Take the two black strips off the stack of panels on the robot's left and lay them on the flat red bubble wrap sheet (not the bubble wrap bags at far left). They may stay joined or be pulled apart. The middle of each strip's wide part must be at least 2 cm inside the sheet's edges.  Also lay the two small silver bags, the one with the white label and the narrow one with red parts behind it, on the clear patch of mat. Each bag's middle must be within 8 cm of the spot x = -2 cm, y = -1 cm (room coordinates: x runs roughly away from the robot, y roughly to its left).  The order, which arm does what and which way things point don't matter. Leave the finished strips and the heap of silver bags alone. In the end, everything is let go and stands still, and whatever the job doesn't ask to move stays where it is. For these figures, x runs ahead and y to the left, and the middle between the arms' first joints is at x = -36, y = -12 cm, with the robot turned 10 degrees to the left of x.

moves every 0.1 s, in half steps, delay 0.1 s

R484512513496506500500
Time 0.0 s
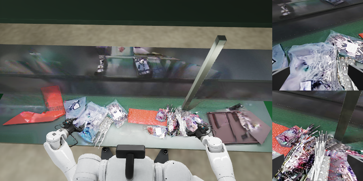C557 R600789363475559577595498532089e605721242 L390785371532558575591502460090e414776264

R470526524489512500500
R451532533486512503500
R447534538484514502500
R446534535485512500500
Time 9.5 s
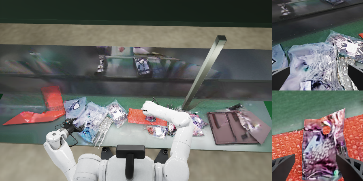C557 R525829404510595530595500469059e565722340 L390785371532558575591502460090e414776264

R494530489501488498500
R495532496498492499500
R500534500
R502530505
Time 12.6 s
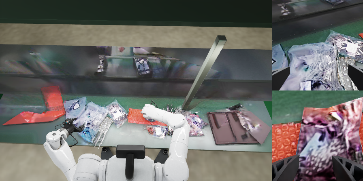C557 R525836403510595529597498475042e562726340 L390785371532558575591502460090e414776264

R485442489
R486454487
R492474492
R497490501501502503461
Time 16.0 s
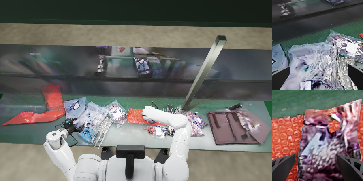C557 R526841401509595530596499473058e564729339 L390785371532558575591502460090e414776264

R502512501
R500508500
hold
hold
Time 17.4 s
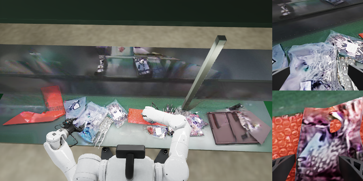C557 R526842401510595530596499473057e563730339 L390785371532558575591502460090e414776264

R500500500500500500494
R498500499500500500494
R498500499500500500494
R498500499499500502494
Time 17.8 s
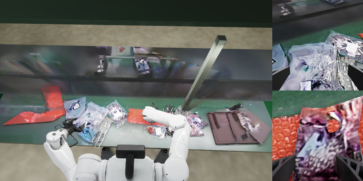C557 R526842402510595530596499473050e563730339 L390785371532558575591502460090e414776264

R498500499499500502494
R498500499500500500494
R498500499500500500494
R498500499500500500494
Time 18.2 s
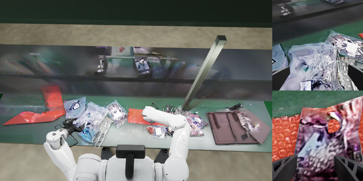C557 R526842402509595531596499473045e563730339 L390785371532558575591502460090e414776264

R501500498500500500494
R501500498500500500494
R501500498500500500494
R501500498500500500495
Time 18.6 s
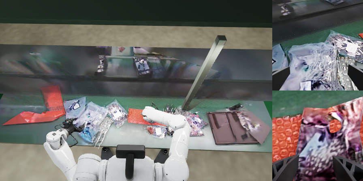C557 R525842402509595531596499473042e563730339 L390785371532558575591502460090e414776264

R503500499500500500495
R501494498500502500507
R501490498
R500490500
R500492504
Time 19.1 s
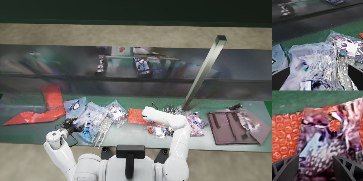C557 R525842401509595530596499473042e563729339 L390785371532558575591502460090e414776264

R500494504
R500494504
R500494504
R500494504
R501496503
hold
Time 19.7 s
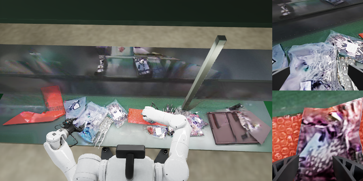C557 R525841401509595531596499473042e563729340 L390785371532558575591502460090e414776264

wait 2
R482498501500498500500
R462498501500496500500
R438496502499494502500
R428498499497494501500
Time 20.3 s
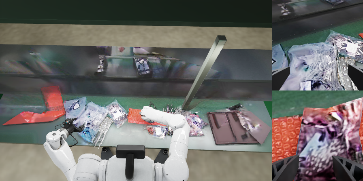C557 R519840402509595531597499475042e560730340 L390785371532558575591502460090e414776264

R452500499
R452500499500496500500
R442498499500494500500
R445498496499494502500
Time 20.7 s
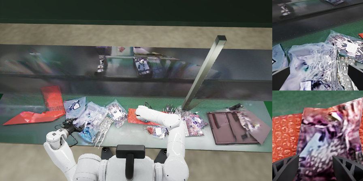C557 R508839402508595531598499478042e552731341 L390785371532558575591502460090e414776264

R450500489500494500500
R442500484499494497500
R448500484500494500500
R455500472499494502500
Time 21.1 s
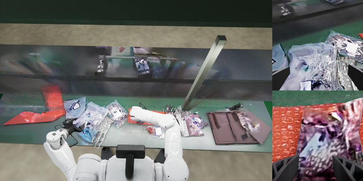C557 R497839400507595531598499482042e546732342 L390785371532558575591502460090e414776264

R456502455500492500500
R461502464500492500500
R473502456497492501500
R480500441498494499500
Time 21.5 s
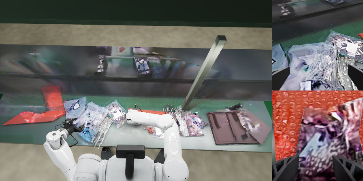C557 R491839392505595531599499486042e545732342 L390785371532558575591502460090e414776264

R483500453
R490500452500494500500
R498502440500494500500
R498504449498494499500
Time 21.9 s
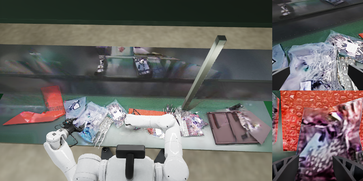C557 R488839381504595531599500489042e547732342 L390785371532558575591502460090e414776264

R499502452500494500500
R498502438500494500500
R498504449498494499500
R498502449500494500500
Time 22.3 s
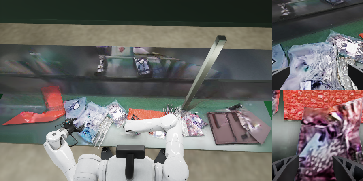C557 R487838370503595531600500493042e550732342 L390785371532558575591502460090e414776264

R499502441500494500500
R499504447498494499500
R499508456
R499510458
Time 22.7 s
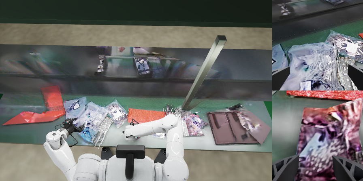C557 R487839360502595531600500495042e551733341 L390785371532558575591502460090e414776264

R499512458498496499500
R498508469
R499506478
R497508481
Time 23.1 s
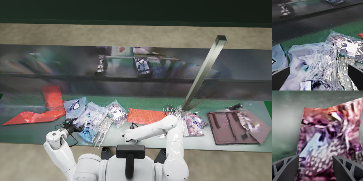C557 R487840355502595531600499496042e551734341 L390785371532558575591502460090e414776264

R499508482
R499508482
R498508484
R497508486
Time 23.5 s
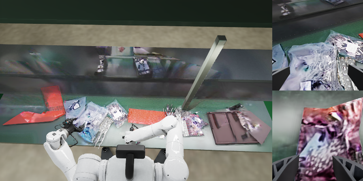C557 R487841353502595531600499496042e551735341 L390785371532558575591502460090e414776264

R497508486
R499508487
R500506489
R499504493
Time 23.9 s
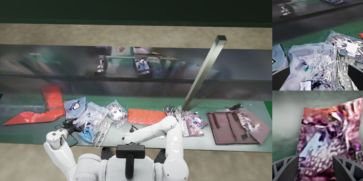C557 R487842351502595531600499496042e550736340 L390785371532558575591502460090e414776264

R499502497
hold
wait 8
R500500500500498500540
R500500500500498500540
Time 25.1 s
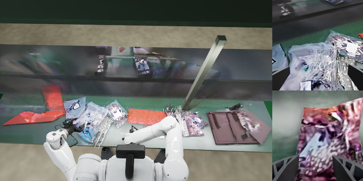C557 R487842351502595531600499497055e550736340 L390785371532558575591502460090e414776264

R500500500500500500535
R500500500500500500515
R500500500500500500505
hold
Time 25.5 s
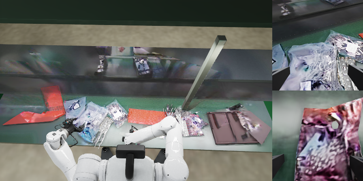C557 R487842350502595531600499497089e551735340 L390785371532558575591502460090e414776264

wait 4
R504478502
R507456503
R519442511500484500500
R532440512498468499500
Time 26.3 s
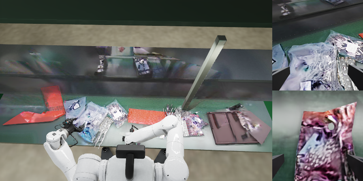C557 R488836350500595530600499503089e555730341 L390785371532558575591502460090e414776264

R547448518496464498500
R551456518496464498500
R557466520499466497500
R559476519499464497500
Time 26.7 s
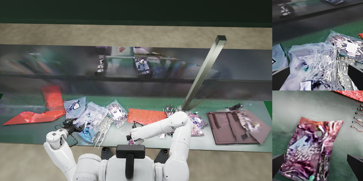C557 R499826354492596526594498534089e567717340 L390785371532558575591502460090e414776264

R566490520497464497500
R571498522497466497500
R572504520497466497500
R572508520497466497500
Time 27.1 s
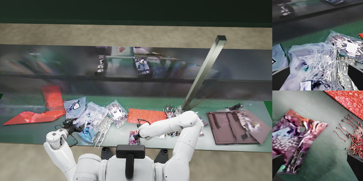C557 R510826356488597521582498557089e575710337 L390785371532558575591502460090e414776264

R573508523497466497500
R572508525497466497500
R572508525499466497500
R572508525500466496500
